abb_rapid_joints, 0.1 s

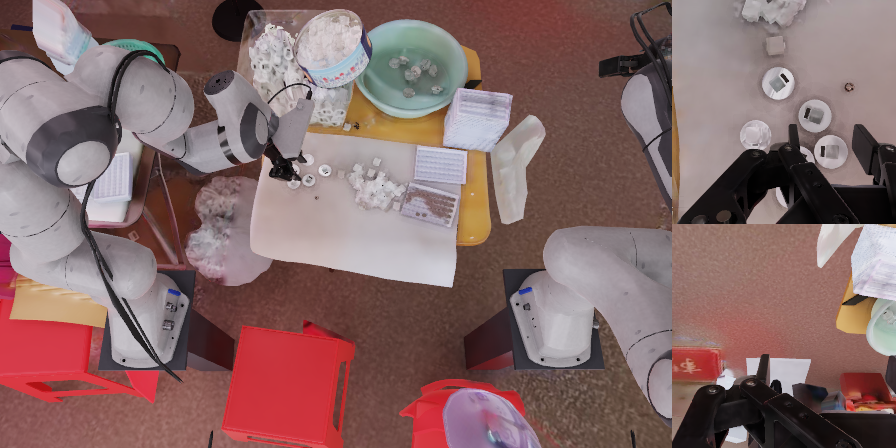R joints -3 -62 -8 -160 -2 127 -10, 352 -524 396, 48 2 -88, -3 100 1, 87. L joints -12 9 -33 -148 -51 162 -73, 316 121 73, -9 -38 -92, -97 26 -2, 46. Camera -265 11 1217, 36 2 -93, 0 -100 -2
T_ROB_R: MoveAbsJ [-3.3,-62.4,-7.5,-160.0,-2.3,126.7,-10.0], vmax, fine, tool0;
T_ROB_R: g_MoveTo 87.1;
T_ROB_L: MoveAbsJ [-12.5,8.7,-33.1,-147.8,-50.8,162.0,-73.4], vmax, fine, tool0;
T_ROB_L: g_MoveTo 46.1;

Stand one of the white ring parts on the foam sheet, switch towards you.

T_ROB_L: MoveAbsJ [-13.2,11.8,-33.4,-146.1,-51.9,164.2,-74.0], vmax, fine, tool0;
